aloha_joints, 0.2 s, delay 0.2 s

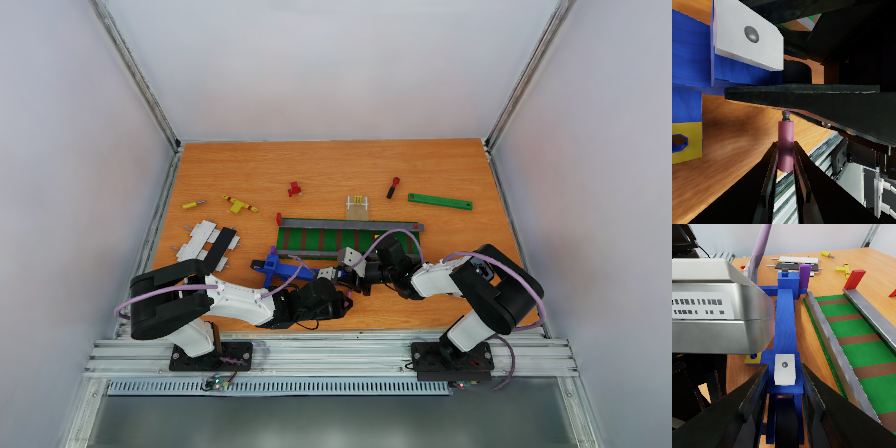R joints 39 89 23 29 -34 -24, 201 -17 57, 15 85 -50, 99 -17 0, 30. L joints -71 89 29 17 -5 -68, 128 -38 41, 30 -66 -68, -15 -74 65, 14. Camera -173 -9 944, 52 0 -85, 0 -100 0
[-1.246, 1.556, 0.504, 0.297, -0.083, -1.179, 0.15, 0.683, 1.550, 0.394, 0.510, -0.596, -0.411, 0.32]

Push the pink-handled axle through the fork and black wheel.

[-1.219, 1.567, 0.532, 0.275, -0.082, -1.177, 0.00, 0.698, 1.543, 0.381, 0.521, -0.591, -0.397, 0.19]
